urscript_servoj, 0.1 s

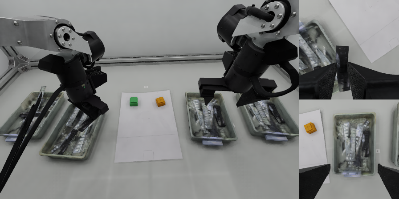R joints 15 90 70 -61 4 22, 302 -225 148, 17 -2 -99, -11 -99 0, 87. L joints -25 106 82 -66 0 11, 305 154 108, -2 0 -100, -58 -81 1, 21. Camera 35 -21 456, 69 0 -73, -3 -100 -3
servoj([0.2575, 1.5645, 1.2236, -1.0617, 0.0639, 0.3764]) # right
rq_move(2) # right
servoj([-0.4390, 1.8573, 1.4238, -1.1569, -0.0010, 0.1852]) # left
rq_move(194) # left

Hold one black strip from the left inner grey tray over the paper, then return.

rq_move(1) # right
servoj([-0.5006, 1.9433, 1.6124, -1.2324, -0.0062, 0.0097]) # left
rq_move(224) # left
